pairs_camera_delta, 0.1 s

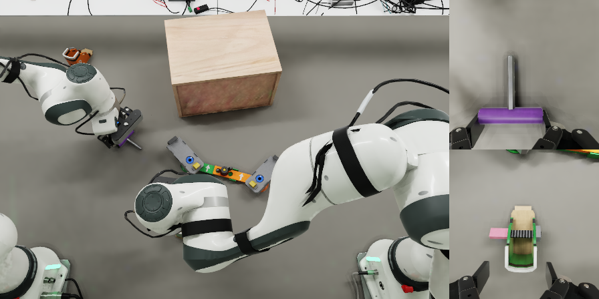R -129 212 907, -1 33 94, 99 12 -3, 74. L -350 -42 1126, 3 43 90, -56 76 -34, 72. Camera 1028, 2 -40 -92

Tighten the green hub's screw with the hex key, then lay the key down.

R: position x=+0 y=+0 z=+0 grip=+1 | L: position x=+0 y=+0 z=+0 rotation rx=-0.1 ry=+0.0 rz=-0.1 grip=-40
